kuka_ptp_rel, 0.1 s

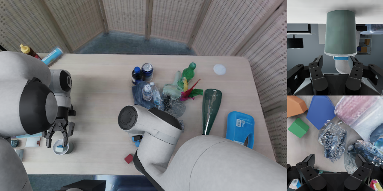R joints 17 -2 14 -156 -40 140 -86, 342 -122 100, 12 -41 -90, 96 27 0, 85. L joints -1 44 12 -114 2 72 -36, 249 332 95, -99 -10 -8, 10 -100 0, 55. Camera 192 -26 854, 36 -1 -93, 3 -100 2

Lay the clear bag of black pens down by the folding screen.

R: PTP_REL {A1 -0.44, A2 2.59, A3 -0.53, A4 0.74, A5 -3.13, A6 1.15, A7 2.52}
L: PTP_REL {A1 0.01, A2 -5.84, A3 0.60, A4 -2.47, A5 1.09, A6 2.67, A7 0.24}
L: GRIP(85.0)
